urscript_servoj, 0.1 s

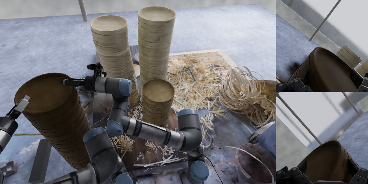R joints -16 -109 -49 -24 85 40, 359 459 795, 35 94 -5, 71 -30 -64, 88. L joints 22 -96 -62 -4 -28 -56, 250 619 796, 98 -10 -14, 1 -77 63, 88. Camera -244 202 1320, 67 -11 -74, -16 -99 0
servoj([-0.2716, -1.9111, -0.8622, -0.4198, 1.4870, 0.7000]) # right
rq_move(0) # right
servoj([0.3761, -1.6696, -1.0789, -0.0770, -0.4962, -0.9810]) # left
rq_move(0) # left

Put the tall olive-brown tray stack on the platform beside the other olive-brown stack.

servoj([-0.2951, -1.8868, -0.8938, -0.4044, 1.5348, 0.7001]) # right
servoj([0.3734, -1.6218, -1.1198, -0.0774, -0.4994, -0.9797]) # left
